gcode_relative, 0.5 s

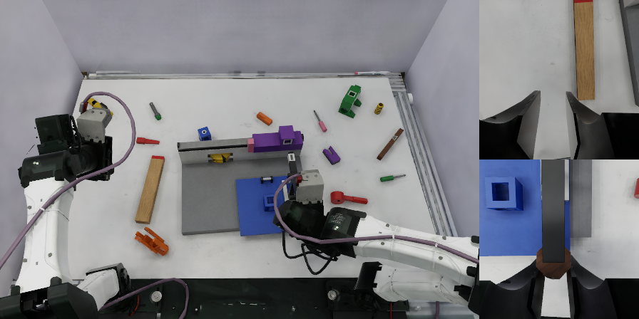R 168 -141 103, 69 5 -72, 6 -100 -1, 22. L 269 338 203, 64 -10 -76, -17 -99 -2, 28. Camera -168 9 954, 52 0 -86, -1 -100 0

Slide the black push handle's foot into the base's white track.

T1 G91 G1 X1.0 Y0.2 Z-0.3 A0.0 B0.0 C0.0 S0.0
T2 G91 G1 X0.0 Y0.0 Z0.0 A0.0 B0.0 C0.0 S28.6
